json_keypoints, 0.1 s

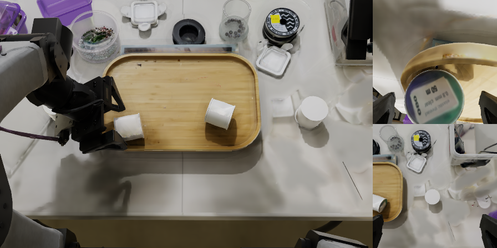R 275 -245 314, 50 -1 -86, -2 -100 0, 90. L 250 127 62, -5 -50 -86, 98 13 -13, 77. Camera -2 2 704, 37 0 -93, 0 -100 0
{"right": {"points": [214.4, -244.0, 418.1, 275.8, -190.7, 314.2, 273.5, -300.3, 314.5]}, "left": {"points": [255.7, 186.8, 165.5, 297.7, 132.6, 55.8, 202.6, 120.5, 67.9]}}

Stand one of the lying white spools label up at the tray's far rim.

{"left": {"points": [253.8, 182.4, 160.4, 296.5, 129.2, 50.8, 203.3, 112.9, 64.0]}}
